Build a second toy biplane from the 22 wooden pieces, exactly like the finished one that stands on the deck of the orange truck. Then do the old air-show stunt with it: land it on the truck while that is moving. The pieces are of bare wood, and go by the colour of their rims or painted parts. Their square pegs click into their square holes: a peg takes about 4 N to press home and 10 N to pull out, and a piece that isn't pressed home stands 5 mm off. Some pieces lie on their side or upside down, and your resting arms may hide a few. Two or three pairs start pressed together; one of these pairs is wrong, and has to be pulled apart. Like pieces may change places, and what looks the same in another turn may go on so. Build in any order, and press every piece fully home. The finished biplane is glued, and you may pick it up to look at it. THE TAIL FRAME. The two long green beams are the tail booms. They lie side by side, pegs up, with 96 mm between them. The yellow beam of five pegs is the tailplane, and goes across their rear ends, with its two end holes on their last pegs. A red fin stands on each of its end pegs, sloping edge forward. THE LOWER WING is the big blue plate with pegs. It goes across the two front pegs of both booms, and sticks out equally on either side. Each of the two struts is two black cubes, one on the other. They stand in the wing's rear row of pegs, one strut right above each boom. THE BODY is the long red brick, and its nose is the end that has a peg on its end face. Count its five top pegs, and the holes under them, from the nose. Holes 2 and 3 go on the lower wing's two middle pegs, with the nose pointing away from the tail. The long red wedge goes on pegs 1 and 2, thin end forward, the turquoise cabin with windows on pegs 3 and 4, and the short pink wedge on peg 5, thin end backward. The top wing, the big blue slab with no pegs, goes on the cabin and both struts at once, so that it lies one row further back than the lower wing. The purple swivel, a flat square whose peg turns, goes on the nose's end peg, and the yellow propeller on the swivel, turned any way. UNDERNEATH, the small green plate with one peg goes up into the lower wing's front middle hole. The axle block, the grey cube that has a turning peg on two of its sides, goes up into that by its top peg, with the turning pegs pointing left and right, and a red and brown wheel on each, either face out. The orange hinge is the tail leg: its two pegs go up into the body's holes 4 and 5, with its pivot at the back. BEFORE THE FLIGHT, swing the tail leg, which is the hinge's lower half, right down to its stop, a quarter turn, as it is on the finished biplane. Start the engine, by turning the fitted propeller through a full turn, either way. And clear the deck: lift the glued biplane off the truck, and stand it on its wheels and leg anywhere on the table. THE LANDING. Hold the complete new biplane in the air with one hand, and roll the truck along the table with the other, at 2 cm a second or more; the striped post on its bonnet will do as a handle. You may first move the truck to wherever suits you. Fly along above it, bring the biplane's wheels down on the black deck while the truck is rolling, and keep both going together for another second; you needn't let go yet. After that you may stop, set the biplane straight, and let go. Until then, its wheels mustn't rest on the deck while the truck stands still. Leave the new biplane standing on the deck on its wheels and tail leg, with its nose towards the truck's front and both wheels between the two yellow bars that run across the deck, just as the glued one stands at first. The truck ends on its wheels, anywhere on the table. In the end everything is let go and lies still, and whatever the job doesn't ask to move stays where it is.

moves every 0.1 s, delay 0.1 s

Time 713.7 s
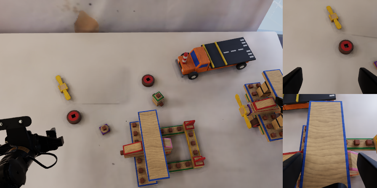C561 R618671341482570569598507519077 L425666309491574567599501512077

R430469523492482500500
R420476527490482500500
R417485524489485500500
R417493521488487499500
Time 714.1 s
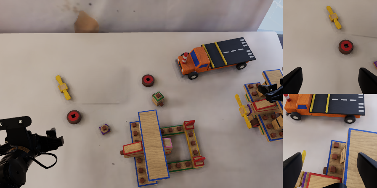C561 R598662350471575559592506538077 L425666309491574567599501512077

R417500516487489498500
R418503513488490497500
R419508508488492495500
R419511504489494494500
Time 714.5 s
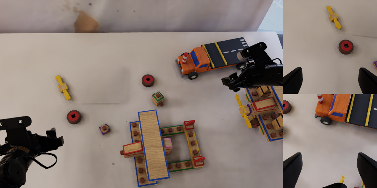C561 R569664357466583543586509551077 L425666309491574567599501512077

R420516499490495494500
R421519495491496493500
R423523490492497492500
R426524487493498491500
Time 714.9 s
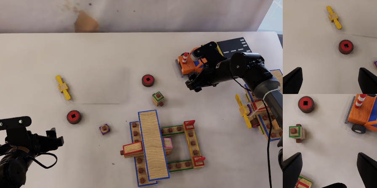C561 R541671357470590531582508557077 L425666309491574567599501512077

R436527486495499492500
R445530487496500493500
R465525492498501495500
R482519499499502497500
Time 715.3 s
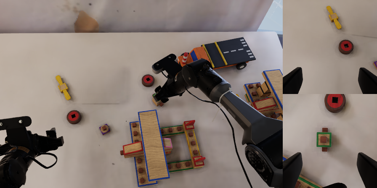C561 R519683353478595524579503561077 L425666309491574567599501512077

R494506502
R498497503502502501500
R498492502502502501500
R499491502502502501500
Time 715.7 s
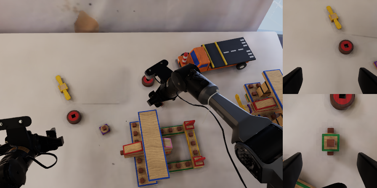C561 R516689352481596522580502560077 L425666309491574567599501512077

R499491501
R499492500
R499493500
R499493500
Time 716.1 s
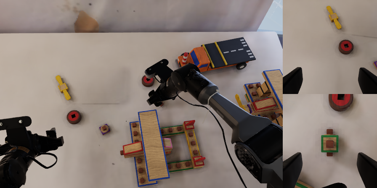C561 R516688353481595523581502559077 L425666309491574567599501512077

R500494500
R500496499
hold
hold
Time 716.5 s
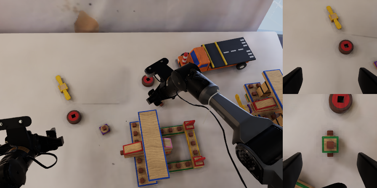C561 R516686353480595524581502559077 L425666309491574567599501512077

hold
hold
R498512503500500500470
R496522507500500500470
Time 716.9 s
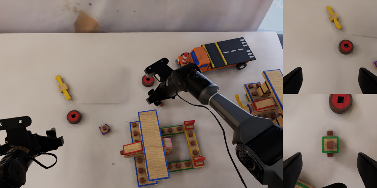C561 R516686353480595525581502559070 L425666309491574567599501512077

R494530510500500500482
R494535510
R494531509
R495524508
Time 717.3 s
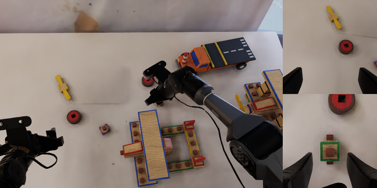C561 R515694355480595524581502559047 L425666309491574567599501512077

R496516506
R496511505
R497506504
R497504503
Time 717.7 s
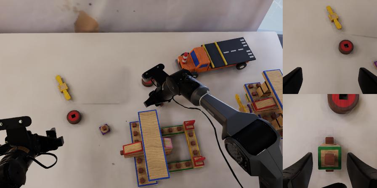C561 R514699356481595524581502559047 L425666309491574567599501512077

R498503503
R498503503
R498503503
R498504502
R498503502
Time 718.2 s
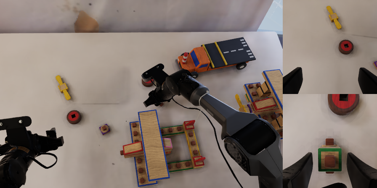C561 R514699357480595524581502559047 L425666309491574567599501512077

R499502501
hold
hold
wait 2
R500500500500500500460 L506501501499496491473
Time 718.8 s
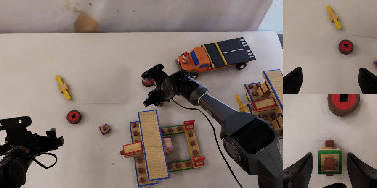C561 R514700357480595525581502559047 L425666309491574567599501512077

R500500500500500500460 L512502501497492483473
R500487501502500500468 L524502503494485468486
R500475501504499499470 L534500505491480457500
R496458504519494496470 L542497507487478451500
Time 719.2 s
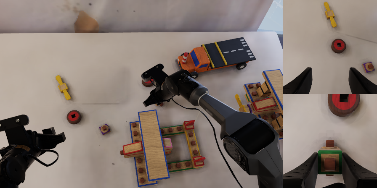C561 R513699357480595525581501559031 L429667310499576565596482522050

R492445507533490494470 L547494507485477449500
R477440497541482497490 L549488507483478448500
R464442487542475500490 L550483507481479448500
R456451469534469504490 L551476507478481449500
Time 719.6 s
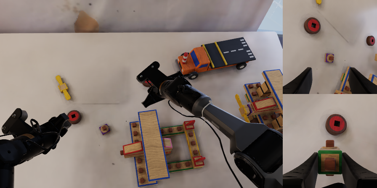C561 R509684357479583552571476566031 L444665312527579556564442551050

R453458457526466506490 L550471508477483449500
R455467446520466506490 L552478501476490457500
R459472440516467506490 L554486494477498464500
R464475435515468506490 L545495490483504476500
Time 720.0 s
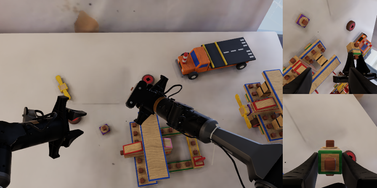C561 R495672343452564561546459579031 L460659314556570545520436575050

R468476432514468507490 L534500488488506486500
R475478435513471507490 L519501492494505493500
R481480438512474507490 L510501495496503496500
R488484453508481506490 L506501497497502497500
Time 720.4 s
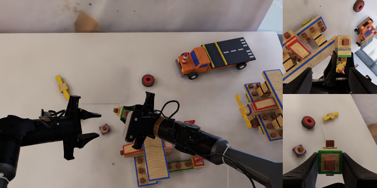C561 R485666321429551548520450584031 L469658311567565535514442580050

R493488467506487505490 L505501497497502497500
R498492483504493503490 L505500497498501497500
R500495491503496501490 L504500497498501497500
R501496497 L503500497498501497500
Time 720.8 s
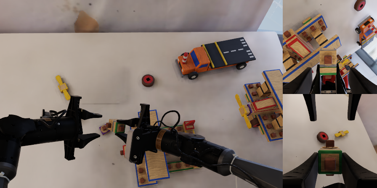C561 R482663311420545539510446583031 L470658311568565535514443581050

R501497498 L502500498
R501497498
R501497498
R501497499
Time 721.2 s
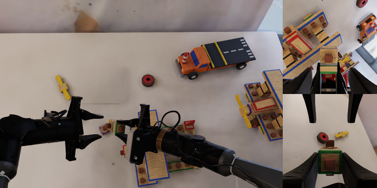C561 R482663310420545539510445583031 L471658310570564533513444582050

hold
hold
hold
hold
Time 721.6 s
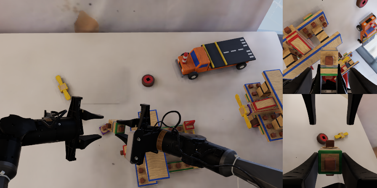C561 R482662310419544539510445583031 L471658310570564533513444582050

hold
L507508503
L514515506
L518519510
L518519513502498501500
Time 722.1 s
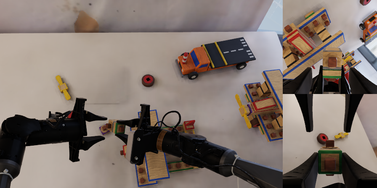C561 R482662310419545539510445583031 L474661310571564530514445582050

L515515512502498501500
L512512511502498501500
L507507509
L505505507
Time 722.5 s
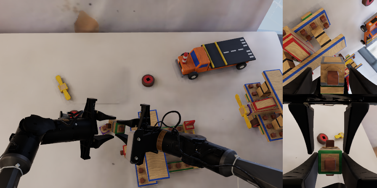C561 R482662310419545539510445583031 L479667313570564531514445582050

L502502505
L500501504
L499500503
L499500503
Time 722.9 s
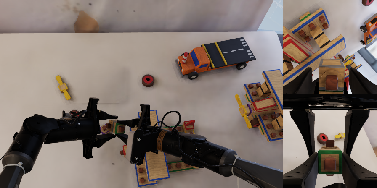C561 R482662310419545539510445583031 L480667314570564532513444582050

L499501503
L499500503
hold
hold
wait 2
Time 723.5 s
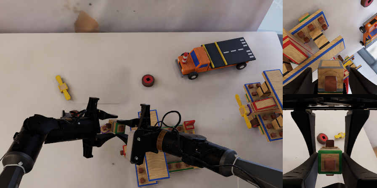C561 R482662310419545539510445583031 L480667315569564533513444582050

hold
hold
L500500500500500500460
L500500500500500500460
